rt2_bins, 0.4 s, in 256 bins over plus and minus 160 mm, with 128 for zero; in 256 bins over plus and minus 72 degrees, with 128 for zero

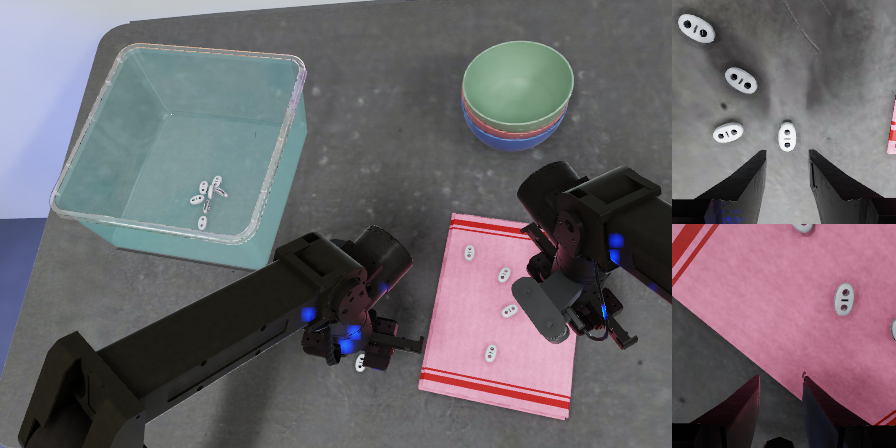R 305 -150 57, -1 0 -100, 85 53 -1, 25. L 244 106 44, 0 -1 -100, -20 -98 0, 25. Camera 2 -7 844, 47 17 -87, 7 -99 -15

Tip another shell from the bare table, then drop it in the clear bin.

0 128 128 128 128 128 128 179 127 129 107 129 129 128 180
